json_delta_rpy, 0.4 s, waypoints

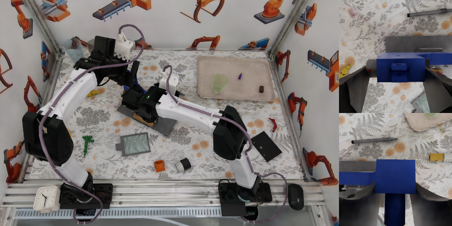R 319 -11 178, 77 -40 -50, -47 -88 0, 42. L 419 163 208, 62 -34 -71, -48 -88 0, 80. Camera -172 7 954, 49 -2 -87, -1 -100 2

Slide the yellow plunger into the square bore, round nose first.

{"right": {"position": {"x": 11.5, "y": -16.7, "z": 3.9}, "rotation": {"roll": 0.5, "pitch": -0.4, "yaw": 9.3}, "grip": 0.00}, "left": {"position": {"x": -16.4, "y": -12.8, "z": 2.6}, "rotation": {"roll": -0.1, "pitch": 0.3, "yaw": 10.2}, "grip": 0.42}}
